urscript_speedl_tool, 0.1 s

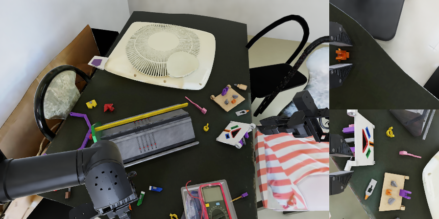R 395 653 380, -45 79 42, 68 0 74, 29. L -140 727 93, 0 100 -1, -40 1 92, 36. Camera 750, 0 82 58, 100 0 0

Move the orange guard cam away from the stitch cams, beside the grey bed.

speedl(in_tool([0.000, 0.000, 0.000, 0.00, 0.00, 0.00]), a=5) # right
rq_move(184) # right
speedl(in_tool([0.000, 0.000, 0.000, 0.00, 0.00, 0.00]), a=5) # left
rq_move(170) # left
